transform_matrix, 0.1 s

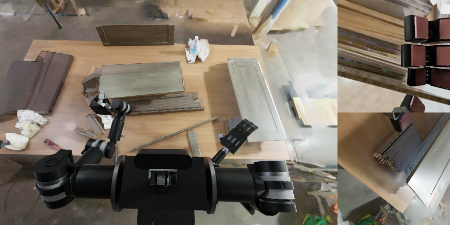R 340 -469 205, 92 1 -40, 0 -100 -2, 117, tips -37 85 167, 69 211 227, 65 238 202, 64 257 170. L 645 515 245, 65 60 46, -27 -37 89, 0, tips -13 -100 159, -25 -109 129, -26 -107 88, -24 -125 63. Camera -38 -15 1370, 43 1 -90, 2 -100 0
right matrix: 0.398 0.000 0.917 0.340 -0.022 -1.000 0.010 -0.469 0.917 -0.024 -0.398 0.205; gripper: 0.117; thumb: -0.037 0.085 0.167; index: 0.069 0.211 0.227; middle: 0.065 0.238 0.202; ring: 0.064 0.257 0.170
left matrix: -0.706 -0.274 0.653 0.645 0.704 -0.373 0.605 0.515 0.078 0.887 0.456 0.245; gripper: 0.000; thumb: -0.013 -0.100 0.159; index: -0.025 -0.109 0.129; middle: -0.026 -0.107 0.088; ring: -0.024 -0.125 0.063

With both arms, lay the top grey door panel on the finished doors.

right matrix: 0.398 0.000 0.917 0.339 -0.022 -1.000 0.010 -0.469 0.917 -0.024 -0.398 0.205; index: 0.068 0.210 0.227
left matrix: -0.654 -0.300 0.694 0.638 0.752 -0.352 0.557 0.502 0.077 0.887 0.456 0.245
